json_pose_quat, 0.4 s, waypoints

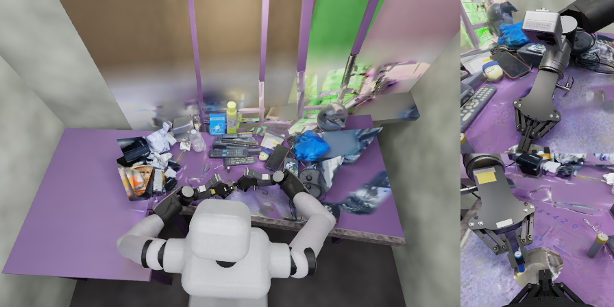R 441 -16 11, 3 88 -48, 100 -3 0, 0. L 406 3 34, 36 -81 -46, -92 -40 -1, 9. Camera -127 -18 1342, 50 3 -87, 5 -100 0
{"right": {"position": [0.441, -0.016, 0.011], "rotation": [0.353, -0.618, -0.598, -0.367], "gripper": 0.000}, "left": {"position": [0.406, 0.003, 0.034], "rotation": [0.281, 0.714, -0.469, 0.437], "gripper": 0.009}}

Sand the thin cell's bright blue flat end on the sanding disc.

{"right": {"position": [0.442, -0.016, 0.011], "rotation": [0.352, -0.620, -0.598, -0.366]}, "left": {"position": [0.419, 0.010, 0.028], "rotation": [0.281, 0.721, -0.471, 0.423], "gripper": 0.000}}
